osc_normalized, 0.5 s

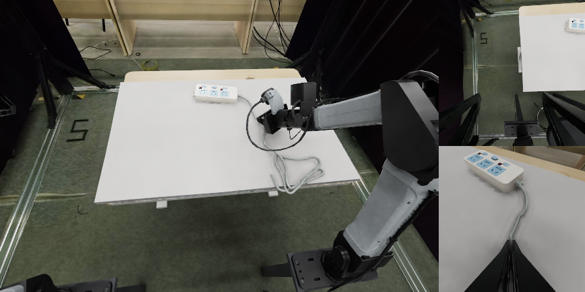R 470 -235 20, 62 40 -67, 54 -84 0, 6. L 282 353 303, 48 0 -88, -3 -100 -2, 98. Camera 19 10 551, 54 -12 -83, -12 -99 7

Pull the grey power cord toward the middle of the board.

[-0.089, -0.022, 0.004, -0.032, 0.034, 0.505, 1.00, 0.000, 0.000, 0.000, 0.000, 0.000, 0.000, -1.00]
